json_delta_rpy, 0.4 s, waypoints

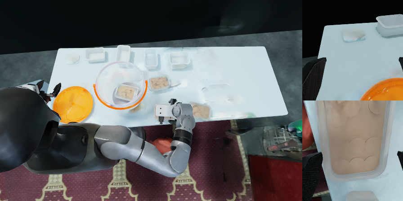R 113 -344 57, 21 15 -97, 97 -13 19, 81. L 295 211 111, 93 -25 -29, -25 -97 3, 82. Camera -17 -239 764, 27 -2 -96, -9 -100 0

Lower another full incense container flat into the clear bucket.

{"right": {"position": {"x": 2.0, "y": -0.2, "z": -14.0}, "rotation": {"roll": -0.2, "pitch": 0.6, "yaw": 0.1}, "grip": 1.00}, "left": {"position": {"x": 0.0, "y": 0.1, "z": 0.1}}}
